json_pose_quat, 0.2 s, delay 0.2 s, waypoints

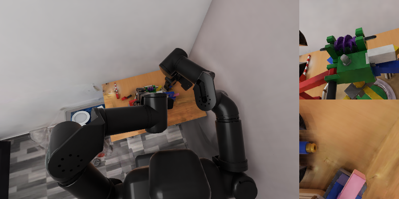R 533 -136 15, 0 0 -100, -56 83 0, 52. L 442 79 195, 64 19 -74, -76 18 -62, 24. Camera 163 52 908, 31 -4 -95, -15 -99 -1
{"right": {"position": [0.533, -0.136, 0.015], "rotation": [0.001, 0.292, -0.956, -0.001], "gripper": 0.052}, "left": {"position": [0.442, 0.079, 0.195], "rotation": [0.324, -0.621, 0.697, -0.156], "gripper": 0.024}}

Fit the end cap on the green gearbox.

{"right": {"gripper": 0.011}, "left": {"position": [0.443, 0.079, 0.195], "rotation": [0.326, -0.617, 0.698, -0.159]}}
